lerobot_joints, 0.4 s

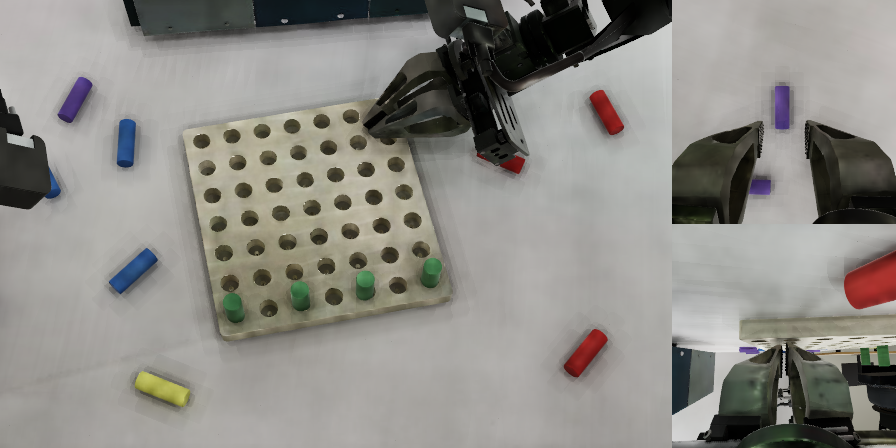R joints 9 49 4 68 64 -139, 401 -31 28, -17 82 -55, -98 -19 3, 2. L joints -3 16 43 31 42 48, 273 352 53, -10 36 -93, 97 24 -1, 30. Camera -1 5 702, 42 0 -91, 0 -100 0
{"right_j1.pos": 9.0, "right_j2.pos": 48.9, "right_j3.pos": 3.6, "right_j4.pos": 68.0, "right_j5.pos": 64.5, "right_j6.pos": -138.5, "right_grip.pos": 2, "left_j1.pos": -2.9, "left_j2.pos": 15.8, "left_j3.pos": 43.1, "left_j4.pos": 30.8, "left_j5.pos": 42.1, "left_j6.pos": 47.7, "left_grip.pos": 45}

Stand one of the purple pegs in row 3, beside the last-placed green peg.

{"right_j1.pos": 9.7, "right_j2.pos": 49.8, "right_j3.pos": 3.8, "right_j4.pos": 66.9, "right_j5.pos": 62.6, "right_j6.pos": -138.5, "right_grip.pos": 1, "left_j1.pos": -4.0, "left_j2.pos": 17.3, "left_j3.pos": 43.4, "left_j4.pos": 33.9, "left_j5.pos": 42.5, "left_j6.pos": 44.1, "left_grip.pos": 45}
